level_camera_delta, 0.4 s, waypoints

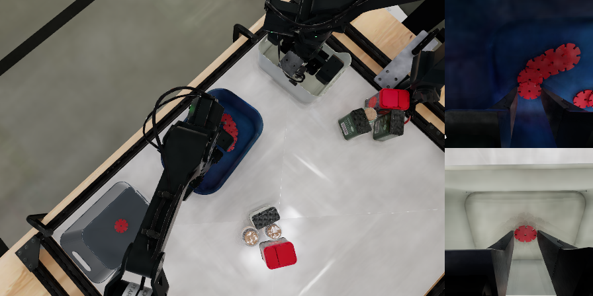R 186 724 323, 2 100 -1, -75 2 67, 30. L -51 738 65, 4 100 -5, 63 1 78, 30. Camera 755, -1 99 15, 100 1 0

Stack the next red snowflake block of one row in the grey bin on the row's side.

R500513500500499500497 L499483498500501500491
